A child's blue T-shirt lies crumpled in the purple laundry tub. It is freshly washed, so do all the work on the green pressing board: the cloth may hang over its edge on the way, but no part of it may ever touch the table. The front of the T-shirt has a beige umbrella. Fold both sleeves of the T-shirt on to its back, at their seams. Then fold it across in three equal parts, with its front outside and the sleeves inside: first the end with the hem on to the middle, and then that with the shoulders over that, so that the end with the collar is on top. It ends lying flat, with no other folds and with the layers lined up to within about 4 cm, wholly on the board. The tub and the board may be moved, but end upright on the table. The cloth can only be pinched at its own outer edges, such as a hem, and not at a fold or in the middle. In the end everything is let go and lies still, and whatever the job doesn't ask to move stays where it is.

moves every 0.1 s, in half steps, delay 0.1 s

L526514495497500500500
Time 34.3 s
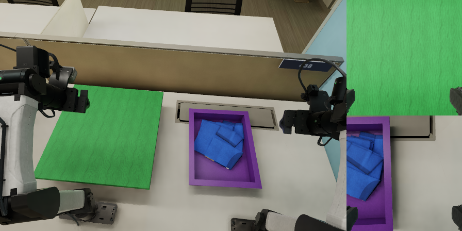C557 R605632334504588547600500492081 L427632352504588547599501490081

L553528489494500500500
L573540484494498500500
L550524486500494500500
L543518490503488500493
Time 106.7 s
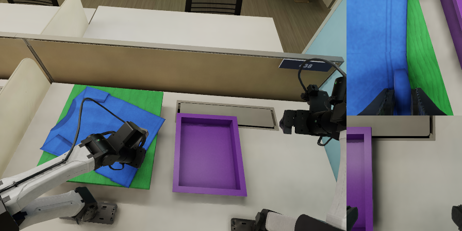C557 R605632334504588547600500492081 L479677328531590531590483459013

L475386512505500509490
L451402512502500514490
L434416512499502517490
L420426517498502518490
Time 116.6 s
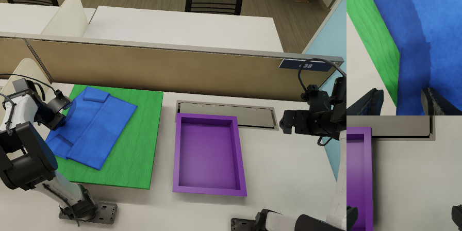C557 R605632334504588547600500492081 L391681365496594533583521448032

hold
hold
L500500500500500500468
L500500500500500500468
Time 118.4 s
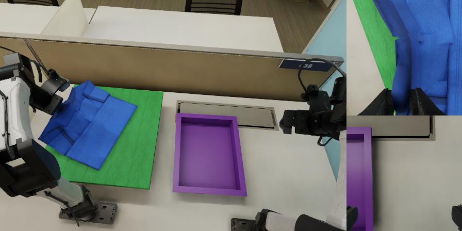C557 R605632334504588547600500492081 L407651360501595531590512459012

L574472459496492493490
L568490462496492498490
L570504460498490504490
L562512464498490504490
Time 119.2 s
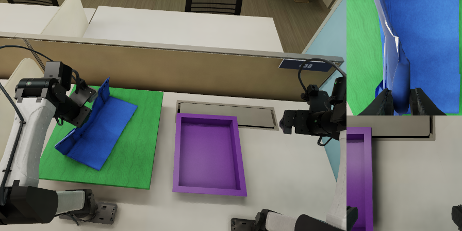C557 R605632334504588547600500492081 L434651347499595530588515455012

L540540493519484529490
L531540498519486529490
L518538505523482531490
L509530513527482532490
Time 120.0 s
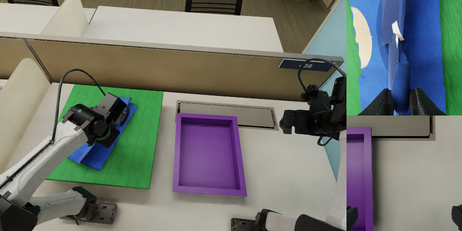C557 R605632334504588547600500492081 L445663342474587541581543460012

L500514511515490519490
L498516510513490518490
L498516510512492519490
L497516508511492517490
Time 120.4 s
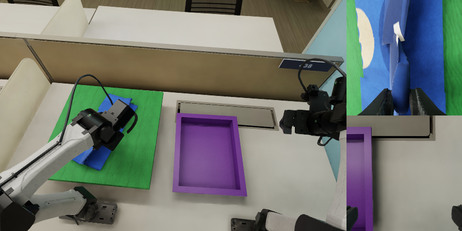C557 R605632334504588547600500492081 L446665342468584544578549462012

L498516510511492517490
L497512508511492515490
L494508508508494512490
L493504510508494509490
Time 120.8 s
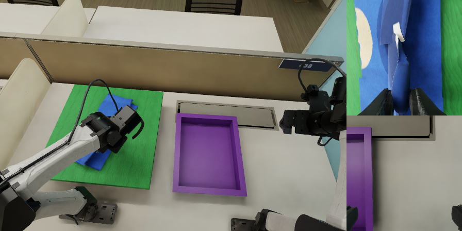C557 R605632334504588547600500492081 L447667341463581547576555465012

L491502511507494507490
L491502508504496507490
L491502508504496507490
L493502507503496506490
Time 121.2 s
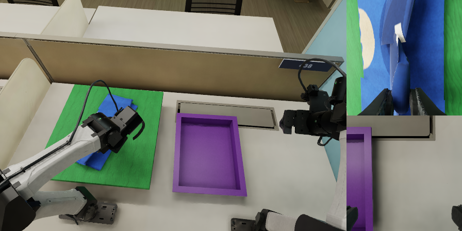C557 R605632334504588547600500492081 L447667342462579548575557467012

L496502504
hold
hold
hold
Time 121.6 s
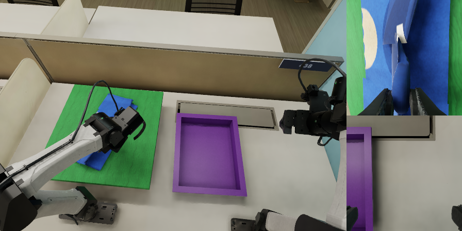C557 R605632334504588547600500492081 L446667343460578548575558468012

hold
hold
L512498495500500500514
L523496490500500500512
L533476486499502501519
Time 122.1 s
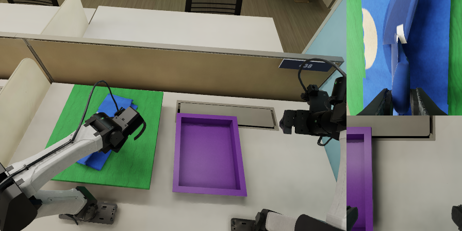C557 R605632334504588547600500492081 L448668342460578548575558468024

L537450484500500500509
L549424485501506499505
L554416482500512500500
L559430478497522503500
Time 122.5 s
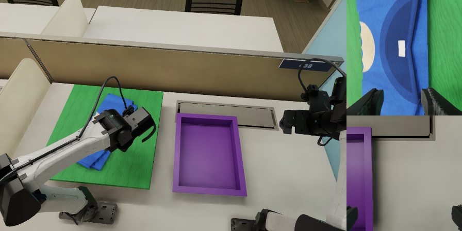C557 R605632334504588547600500492081 L458659341464578552574557465032

L556446478496524504500
L549462479495524507500
L530474486495516507500
L526478490497514506500
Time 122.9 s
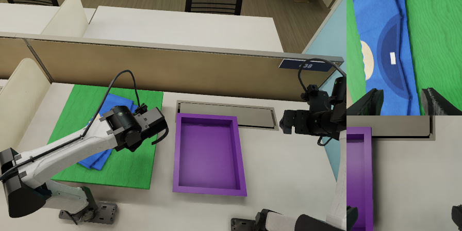C557 R605632334504588547600500492081 L468653339471578556569557456032

L523478492497514506500
L527476491497516503500
L526476493497516503500
L520480492497514503500
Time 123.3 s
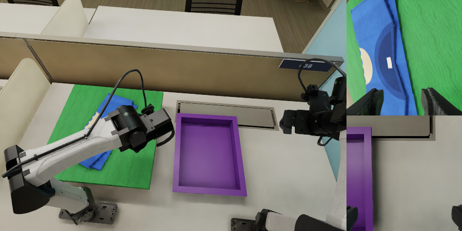C557 R605632334504588547600500492081 L472650338474578557567558452032

L519484494498512504500
L517486495498512504500
L517486495498512504500
L516482496497510503500
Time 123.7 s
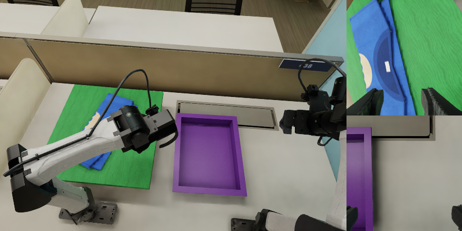C557 R605632334504588547600500492081 L475649338475578558564558450032

L513484496497510503500
L507486496497508503500
L502492496497506503500
L502492496497504503500
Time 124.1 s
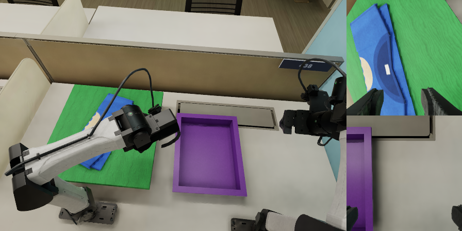C557 R605632334504588547600500492081 L476648338477578559563558448032

L502492496
L502492496
L502494496
L500498497
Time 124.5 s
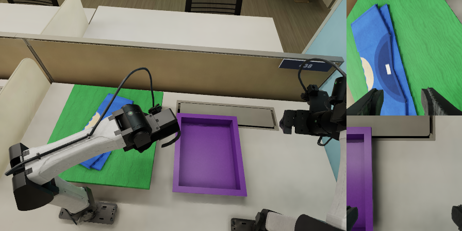C557 R605632334504588547600500492081 L477647338477578559562558447032

hold
hold
hold
hold
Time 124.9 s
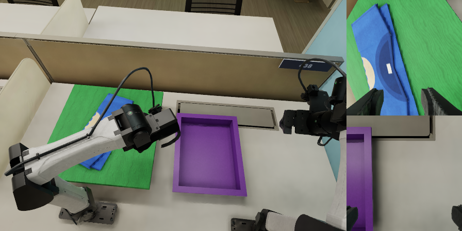C557 R605632334504588547600500492081 L476647338477578558561558447032

hold
hold
hold
hold
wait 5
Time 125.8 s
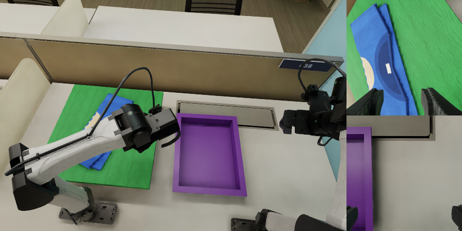C557 R605632334504588547600500492081 L477647337477578558561558446032

hold
hold
hold
hold
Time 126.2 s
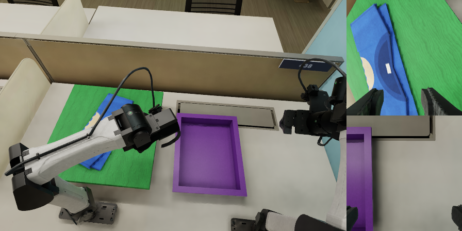C557 R605632334504588547600500492081 L477647337477578558561558446032

done
